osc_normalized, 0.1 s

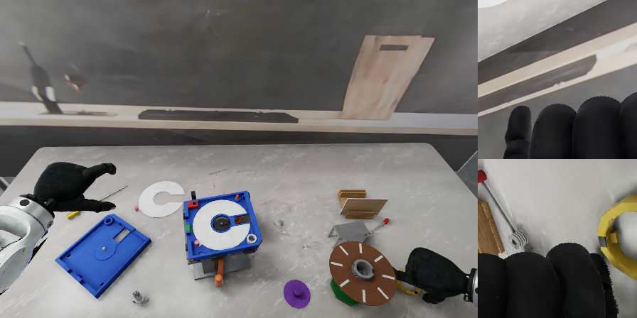R 360 -468 21, 9 -9 -99, -71 -70 0, 69, tips -24 -107 192, -8 -196 204, 2 -129 114, 45 -151 89, 21 -128 75. L 474 315 225, 38 -36 -85, 92 17 34, 69, tips -52 114 210, -45 193 197, -16 130 115, -2 131 104, 11 127 97. Camera 86 -10 711, 72 0 -70, 1 -100 1

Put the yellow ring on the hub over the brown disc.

[-0.003, 0.010, -0.003, -0.008, 0.002, 0.001, -0.33, 0.000, 0.000, 0.000, 0.000, 0.000, 0.000, 0.000, 0.000, 0.000, 0.000, 0.000, 0.000, 0.000, 0.000, 0.000, 0.000, 0.000, 0.000, 0.000, 0.000, 0.000, -0.45, 0.000, 0.000, 0.000, 0.000, 0.000, 0.000, 0.000, 0.000, 0.000, 0.000, 0.000, 0.000, 0.000, 0.000, 0.000]
